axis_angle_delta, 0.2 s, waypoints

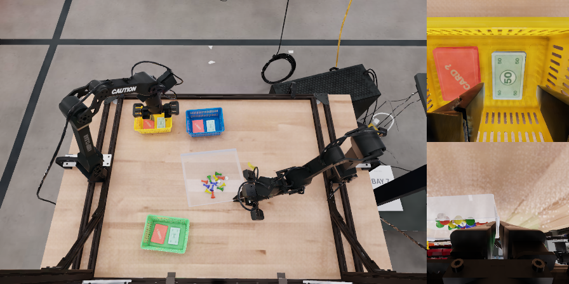R -96 -73 32, -12 77 -63, -99 -13 2, 2. L 240 238 42, -1 0 -100, 7 -100 0, 42. Camera -315 5 1036, 41 1 -91, 1 -100 -1

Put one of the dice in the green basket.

right position: 0.0 0.0 0.0; rotation: -0.12 0.90 0.43 0.1; gripper: 0.0
left position: 0.0 0.0 2.5; rotation: -0.01 0.10 1.00 0.6; gripper: 2.9
